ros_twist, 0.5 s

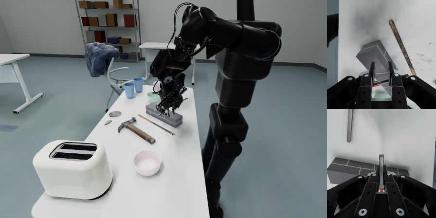R 306 -97 96, 13 33 -93, -92 39 1, 8. L 320 116 118, -9 -42 -90, 89 37 -26, 25. Camera 283 904 572, 8 -87 -48, -100 -10 0

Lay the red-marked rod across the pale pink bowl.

right_twist: {linear: {x: 0.031, y: 0.009, z: -0.001}, angular: {x: 0.01, y: -0.02, z: 0.70}}
right_gripper: {position: 0.000}
left_twist: {linear: {x: 0.007, y: -0.078, z: 0.022}, angular: {x: -0.14, y: -0.48, z: -0.65}}
left_gripper: {position: 0.029}
